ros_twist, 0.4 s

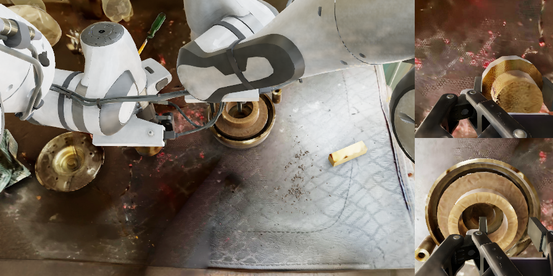R 531 63 81, -2 -3 -100, 0 100 -3, 54. L 470 241 34, -1 1 -100, 1 100 1, 70. Camera 2 -1 852, 50 11 -86, 6 -99 -10

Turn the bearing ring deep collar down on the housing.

right_twist: {linear: {x: 0.000, y: 0.000, z: -0.024}, angular: {x: 0.01, y: 0.00, z: 0.00}}
right_gripper: {position: 0.054}
left_twist: {linear: {x: -0.001, y: -0.002, z: -0.023}, angular: {x: 0.00, y: 0.00, z: 0.00}}
left_gripper: {position: 0.029}
